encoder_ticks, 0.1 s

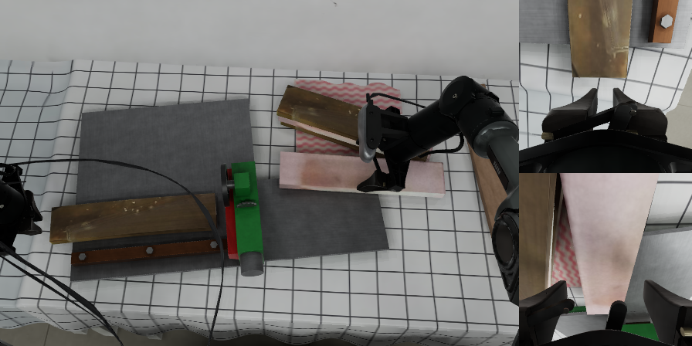R joints 7 117 -86 35 64 -103, 398 -137 78, -2 51 -86, -100 -2 1, 81. L joints 25 96 -54 -8 54 -70, 251 415 66, 1 -10 -100, -98 -20 1, 16. Camera -12 -8 876, 43 6 -90, 8 -100 -2
2126,3379,1067,2444,2773,879,81,2329,3141,1432,1956,2662,1255,16

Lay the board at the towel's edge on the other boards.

2126,3395,1085,2454,2746,856,81,2329,3141,1432,1956,2662,1255,16
